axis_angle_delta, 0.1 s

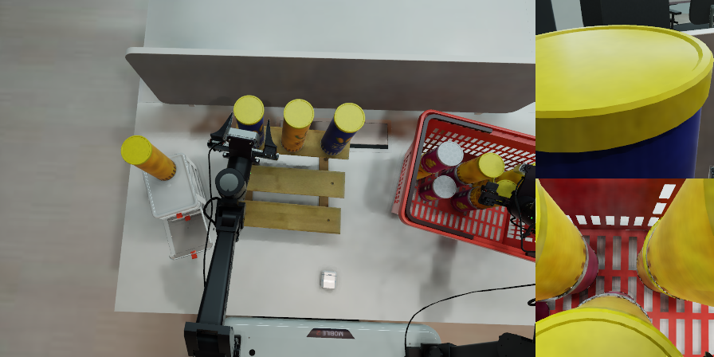R 464 -429 196, 47 -13 -87, -26 -97 0, 87. L 599 252 320, 99 -16 -5, -16 -99 0, 87. Camera 315 193 1079, 19 1 -98, 4 -100 -1

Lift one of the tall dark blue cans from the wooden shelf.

right position: 0.1 0.1 -0.2; rotation: 0.20 0.93 0.30 0.4; gripper: 8.7
left position: 0.9 -0.1 -0.7; rotation: -0.10 0.90 -0.42 0.7; gripper: 8.8
